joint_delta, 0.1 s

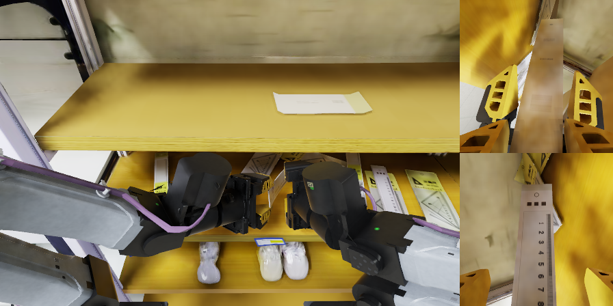R joints 40 39 6 5 25 104, 236 -119 97, 89 20 -41, -41 -7 -91, 66. L joints -59 68 18 28 -4 -116, 188 -62 120, 54 -76 -37, 53 -4 85, 36. Camera -155 6 526, 76 1 -65, 0 -100 -1

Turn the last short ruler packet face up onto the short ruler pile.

R506502502511513501501 L500500500500500500490
